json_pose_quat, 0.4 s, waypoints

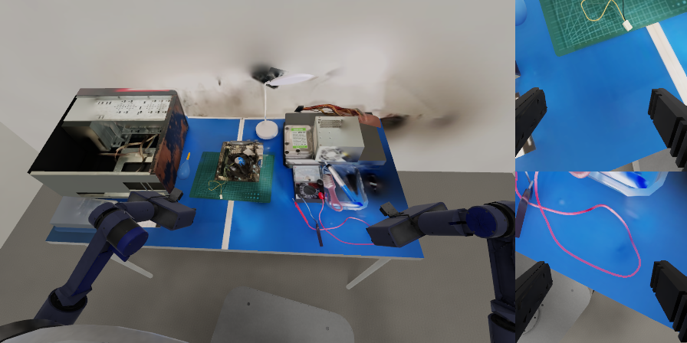R 458 -189 130, 30 25 -92, 63 -78 -1, 57. L 382 367 123, 52 -5 -85, -17 -98 -5, 59. Base. Head 16 56. Camera 131 23 776, 54 20 -82, 27 -96 -6
{"right": {"position": [0.458, -0.189, 0.130], "rotation": [0.068, -0.925, -0.325, -0.186], "gripper": 0.057}, "left": {"position": [0.382, 0.367, 0.123], "rotation": [0.002, -0.958, 0.090, -0.271], "gripper": 0.059}, "base": [0.000, 0.000, 0.000], "head": [0.276, 0.979]}

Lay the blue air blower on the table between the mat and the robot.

{"right": {"position": [0.491, -0.146, 0.113], "rotation": [0.046, -0.958, -0.245, -0.142], "gripper": 0.056}, "left": {"position": [0.445, 0.397, 0.101], "rotation": [0.144, -0.937, -0.058, -0.312], "gripper": 0.060}, "head": [0.276, 0.977]}
